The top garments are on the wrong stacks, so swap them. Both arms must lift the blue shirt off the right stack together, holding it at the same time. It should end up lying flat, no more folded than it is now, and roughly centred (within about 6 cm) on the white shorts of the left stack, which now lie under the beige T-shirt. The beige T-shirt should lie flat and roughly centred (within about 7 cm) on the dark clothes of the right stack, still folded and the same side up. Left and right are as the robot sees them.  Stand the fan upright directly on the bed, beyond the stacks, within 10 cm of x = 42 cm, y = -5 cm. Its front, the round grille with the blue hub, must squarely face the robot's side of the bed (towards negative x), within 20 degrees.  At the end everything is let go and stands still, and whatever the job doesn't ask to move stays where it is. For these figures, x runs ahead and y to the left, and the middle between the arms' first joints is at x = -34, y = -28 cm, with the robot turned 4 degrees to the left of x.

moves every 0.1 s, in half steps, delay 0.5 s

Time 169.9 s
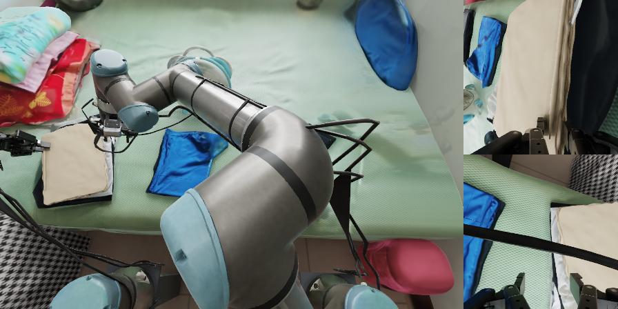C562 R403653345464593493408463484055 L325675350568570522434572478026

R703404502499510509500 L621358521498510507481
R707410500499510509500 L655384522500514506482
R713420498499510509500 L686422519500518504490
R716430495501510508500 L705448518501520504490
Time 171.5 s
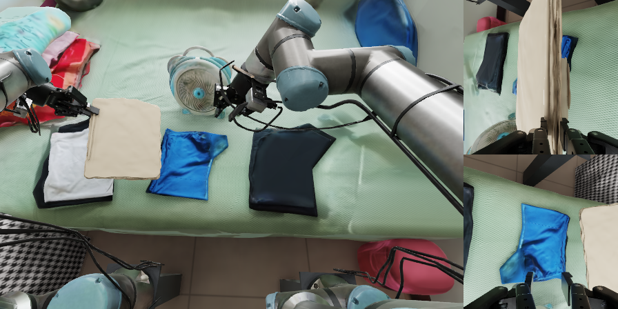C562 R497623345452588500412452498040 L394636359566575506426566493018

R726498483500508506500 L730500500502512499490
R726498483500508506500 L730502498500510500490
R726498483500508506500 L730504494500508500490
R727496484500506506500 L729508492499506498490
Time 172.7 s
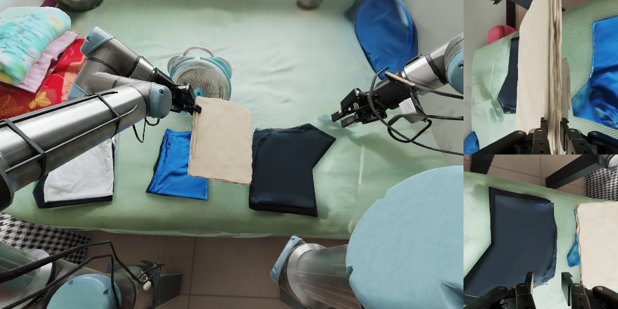C562 R579622341446584504416446506040 L476637361566575495425566504018

R537500497 L698552489500502489490
R518500498 L673580489500500483490
R508498499 L626610490499500475490
R504498500 L588630491500500470490
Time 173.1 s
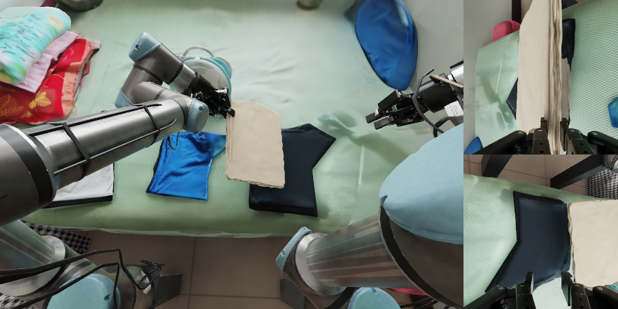C562 R601622339444583505418444508040 L503640359566575495425566504018

L555632493498500471490
L531628493499502475490
L517610494499502481490
L509592495500500487490
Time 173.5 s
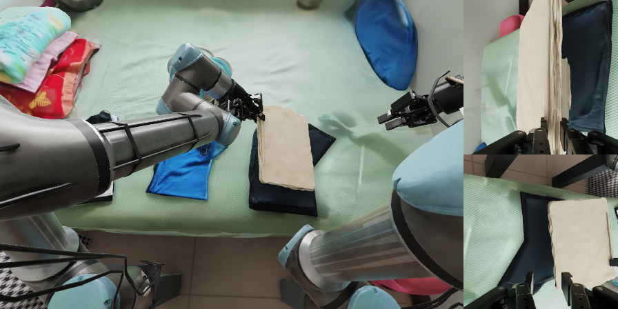C562 R607622339444582506418443509040 L527646359569572495428569505018

L503576497500500494490
L501564497
L501544497
L499530498
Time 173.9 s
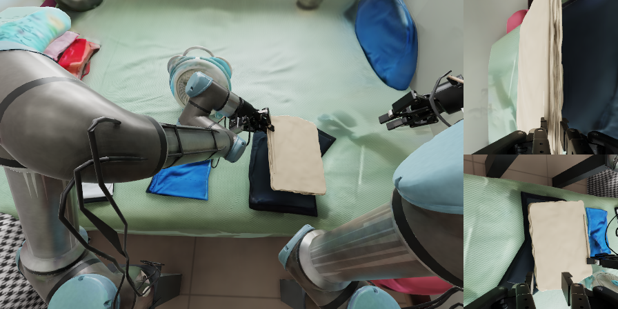C562 R608622339444582506418443509040 L536661358577564495436577504018

L499518498
L499508498
L499504498
hold
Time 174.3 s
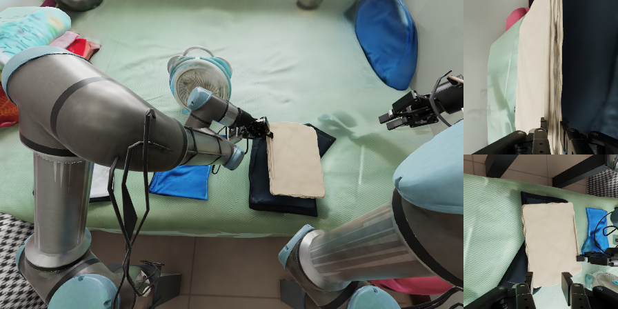C562 R608622339444582506418443509040 L537671358579561495439579504018

hold
hold
hold
L502498499500500500516
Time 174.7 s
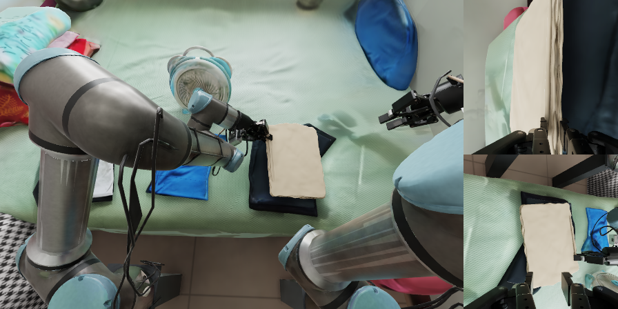C562 R608622339444582506418443509040 L536674358579561495439579504018

L502498499500500500516
L503498501500500500516
L503498501500500500516
L502498499500500500515
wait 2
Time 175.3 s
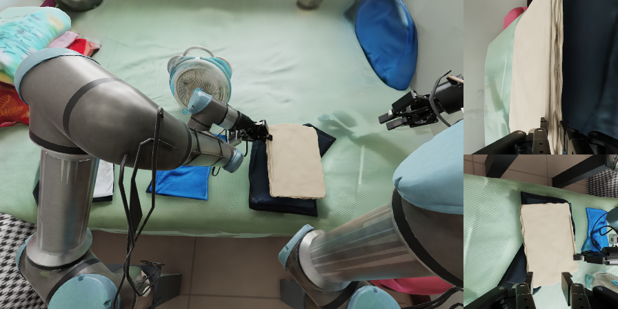C562 R608622339444582506418443509040 L536674357579561495439579504018

hold
hold
hold
hold
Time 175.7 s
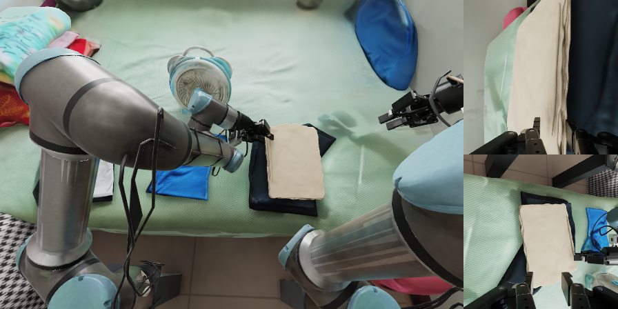C562 R607622339444582506418443509040 L536674357579561494439579504034

hold
L486486503501500508500
L472474504501500515500
L456464503502500523500
L445458501502500529500
R476510505 L423452499500500530500
R453518511 L407450496500502530500
R414530521 L374450487501502525500
R383540528 L346450480499502522500
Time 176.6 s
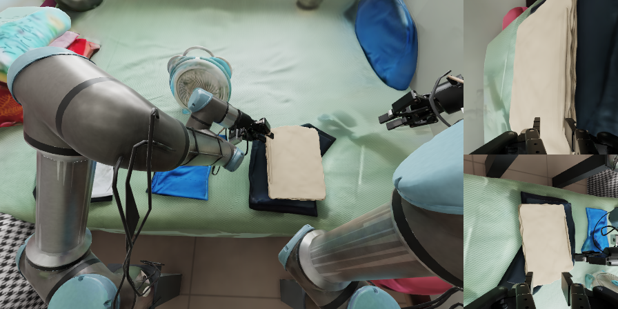C562 R607622339444582506418443509040 L536673358578562495438579504034

R350552538 L320450475501504519500
R326560543498502501500 L302448471501504519500
R309566547 L289452467500504517500
R298570549 L282456465500504517500
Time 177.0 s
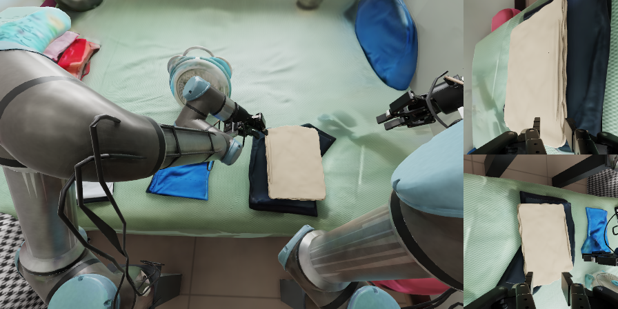C562 R606622339444583506418443509040 L529667358571570495430571505034

R292570549500504500500 L279468462501504515500
R290570550 L277478461500504513500
R290572550 L276496459500504511500
R290574550 L277510457499504509500
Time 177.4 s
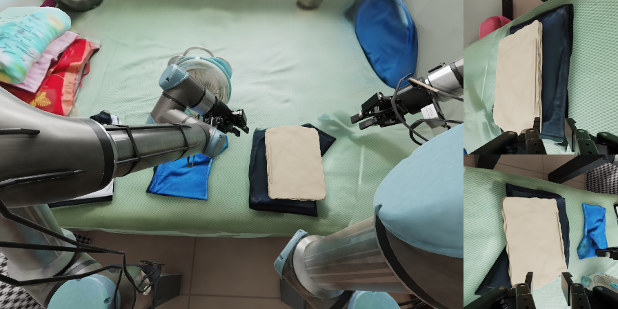C562 R592628343444583506418444509040 L511660356564576495424564507034

R295578546 L279530456498504505500
R299582544498502501500 L281544455
R310592538 L285556454
R319598535 L286562453498504501500
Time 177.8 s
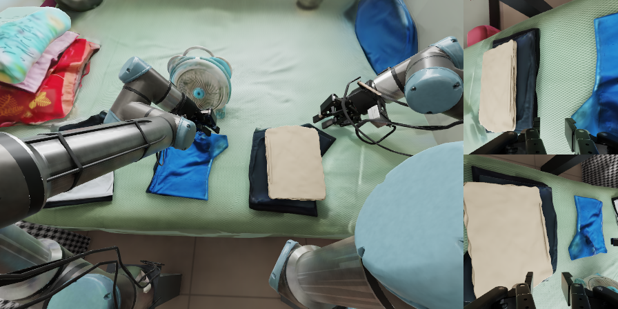C562 R565637350444583507418444510040 L482655352559581495420559509034

R334608529 L289566454
R345614525 L289572454
R360618520500502500500 L315590460
R371622516 L339604468500504500500
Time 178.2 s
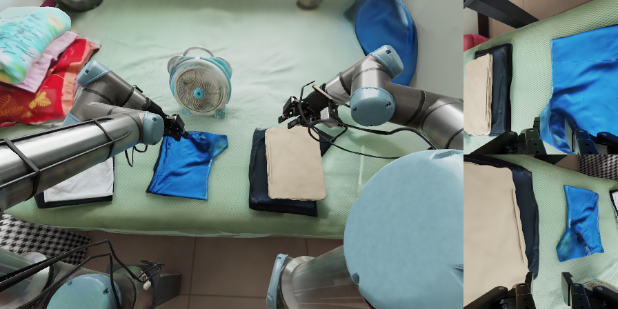C562 R543645356444583508418444511040 L458656348556583494418556510034

R391614510 L380610476
R405606508 L415612484
R433578503 L447584490
R458552501 L470558494
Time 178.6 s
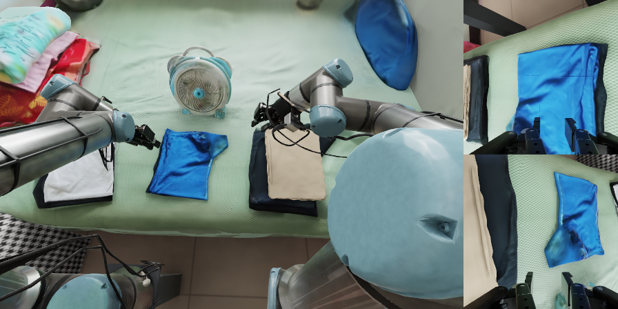C562 R522656360444583507418444511040 L433663343556583493418556511034

R477532500 L485536493
R489518500 L493520494
R495510498 L496512495
R497506499 L498508494
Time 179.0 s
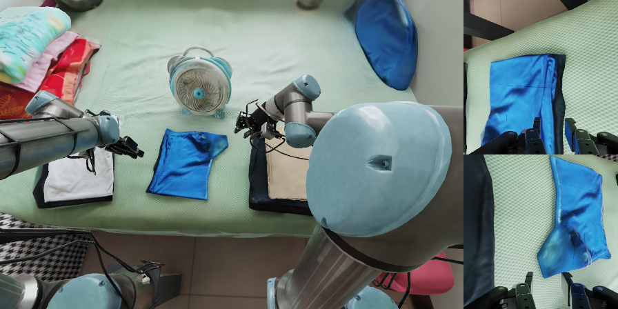C562 R506671362444583508418444512040 L414676340556583492418556512034

R499504498 L499506496
L499504496
hold
hold
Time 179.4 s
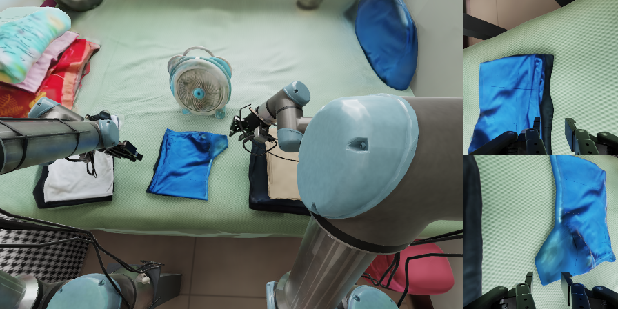C562 R502676363444583508418444512040 L411681340556583492418556513034

hold
hold
R492516501 L513512500
R484534502 L523526498500498500500
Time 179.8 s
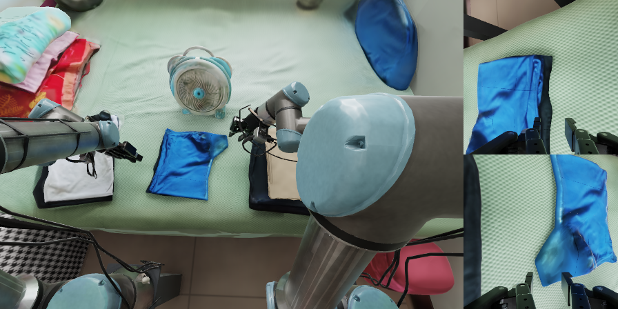C562 R502677362444583508418444512040 L411682340556583492418556513034

R475552503 L535540496
R471564502500498500500 L543550495
R471562502 L541550496
R471556502 L539548496
R474546505 L533542496
R476538505 L527536498
R481530505 L523528498
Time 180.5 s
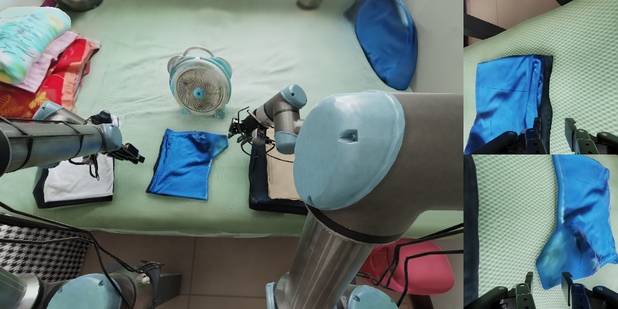C562 R501680362444583508418444512040 L413685339556583492418556512034

R484524504 L519522499
R489514504 L513514500
R492508503 L509510501
R495504504 L504504500
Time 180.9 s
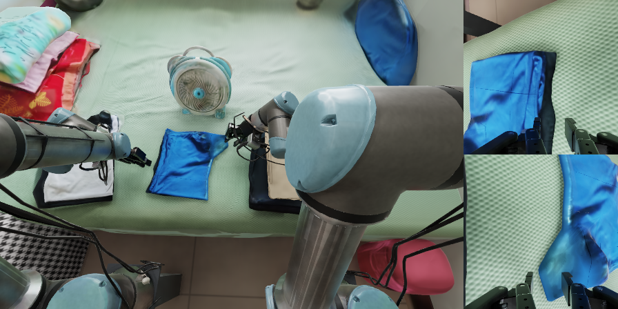C562 R498686362444583507418444512040 L417690338556583492418556512034

R497502503 L504502500
hold
hold
hold
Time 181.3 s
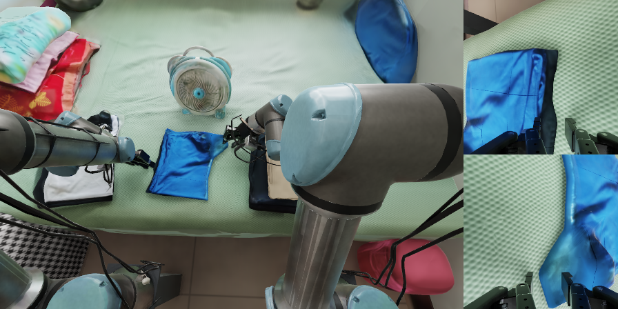C562 R495690363444583507418444511040 L419694338556583492418556512034

R501500502500500500460 L501500502500498500466
R500500500500500500460 L501500502500498500466
R500500500500500500460 L500500500500498500466
hold
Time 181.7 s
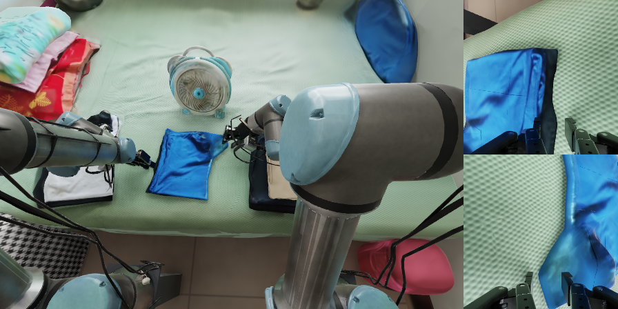C562 R495691363444583507418444511040 L419694338556583492418556512034

R500500500500500500470 L498500501500500500476
R503502497500500500483 L493504498498500501490
R500496496499500498490 L493502498498500501491
R500496496499500498490 L495502498498500501491
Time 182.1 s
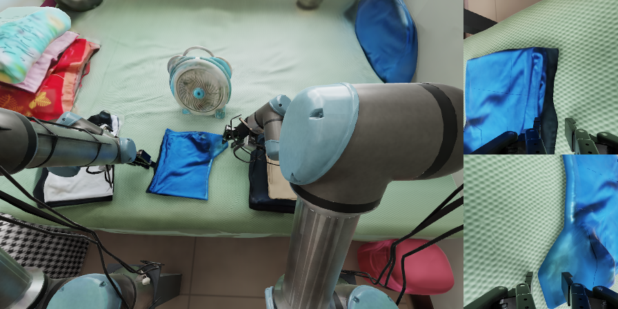C562 R495691363444583507418444511035 L420694338556583493418556511029

R500496496499500498490 L495502498
R501498497 L495502498
L495502498
L495502498
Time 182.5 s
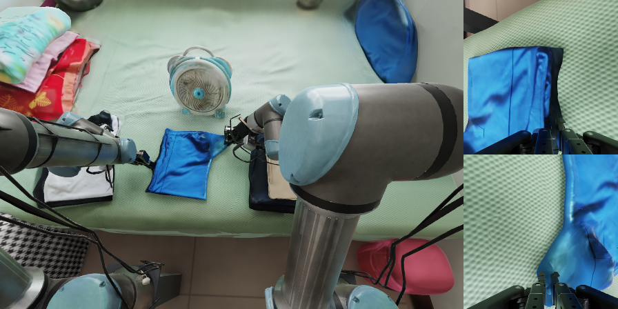C562 R494690363444582508418443511010 L420694338556582493418557511010

L495502498
L496502500
L496502500
L496502500
